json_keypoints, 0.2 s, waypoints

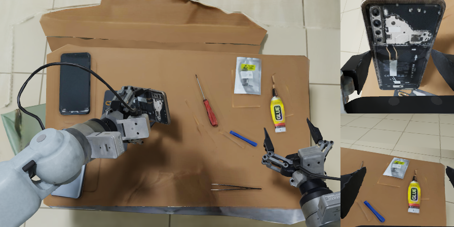R 413 -248 153, 95 14 -29, 15 -99 0, 92. L 483 41 124, 50 -57 -65, -83 -11 -55, 74. Camera 121 22 1224, 30 -2 -95, -7 -100 0
{"right": {"points": [299.7, -265.5, 188.0, 404.8, -192.7, 153.2, 421.6, -303.6, 152.8]}, "left": {"points": [423.0, 109.7, 202.4, 444.6, 36.5, 98.6, 522.4, 46.3, 150.2]}}

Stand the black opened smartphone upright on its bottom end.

{"right": {"points": [299.8, -264.9, 187.9, 404.9, -192.0, 153.2, 421.8, -303.0, 152.8]}, "left": {"points": [433.2, 106.5, 199.7, 477.4, 27.2, 112.3, 537.9, 58.1, 149.0]}}
